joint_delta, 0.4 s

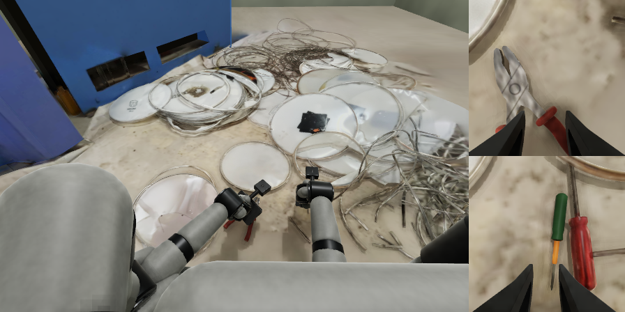R joints 15 -11 5 -100 -18 57 1, 512 -215 60, 47 -18 -86, -17 -98 11, 23. L joints 0 19 -38 -98 -8 49 -21, 460 -4 60, 32 -40 -86, -78 -62 0, 35. Torso joints 14. Base. Camera 64 60 748, 70 1 -71, 1 -100 0

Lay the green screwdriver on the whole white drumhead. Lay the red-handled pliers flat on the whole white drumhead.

R497500503508502494503501 L503510503489500500499499 B500500500
